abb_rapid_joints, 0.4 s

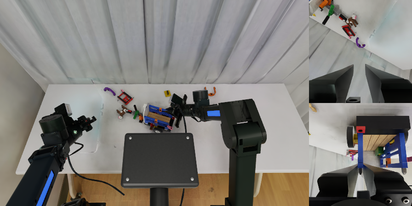R joints 8 132 69 11 -52 -43, 444 -44 92, 26 82 -51, -95 31 2, 8. L joints 15 68 32 -7 17 -19, 324 287 211, 75 -8 -65, -27 87 -42, 21. Camera 21 13 852, 52 1 -85, 2 -100 0
T_ROB_R: MoveAbsJ [8.3,132.1,68.9,10.6,-51.8,-43.0], vmax, fine, tool0;
T_ROB_R: g_MoveTo 8.0;
T_ROB_L: MoveAbsJ [15.0,67.9,31.6,-7.4,17.1,-18.6], vmax, fine, tool0;
T_ROB_L: g_MoveTo 20.6;

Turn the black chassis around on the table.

T_ROB_R: MoveAbsJ [8.2,131.7,69.1,11.7,-52.4,-43.7], vmax, fine, tool0;
T_ROB_R: g_MoveTo 0.0;
T_ROB_L: g_MoveTo 20.3;
